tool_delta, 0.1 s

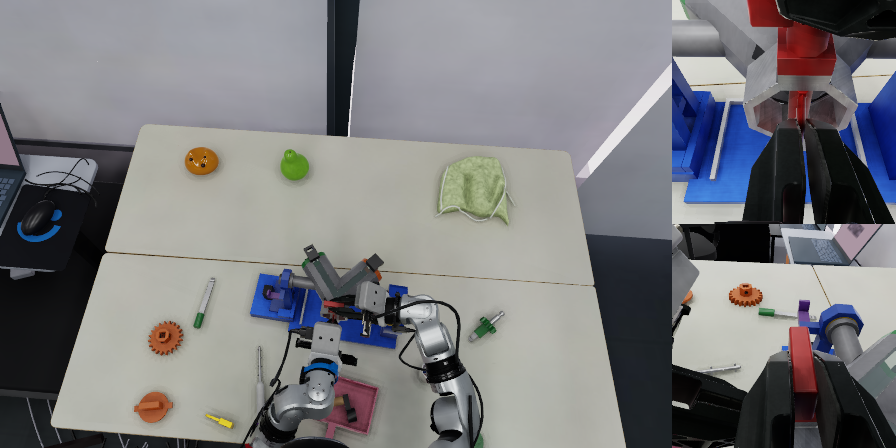R -2 907 303, -95 25 17, 16 -8 98, 10. L -5 963 285, 15 41 90, 99 0 -16, 3. Camera 1109, 0 88 47, 100 0 0

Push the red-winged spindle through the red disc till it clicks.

R492500500500498503490 L500500500500500500497
